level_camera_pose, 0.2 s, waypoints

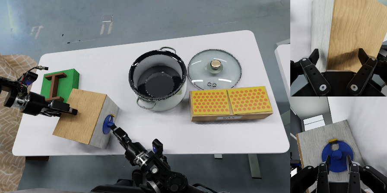R -247 662 152, -70 16 70, -8 95 -30, 38. L -405 584 203, 50 87 -4, 86 -50 -6, 86. Camera 726, -16 90 40, 98 18 0
R438666288430516570492595470038 L399646301550587496586450494086

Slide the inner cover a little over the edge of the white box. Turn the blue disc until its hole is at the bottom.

R435666291430516570492595471036 L399649301550587496586450494086
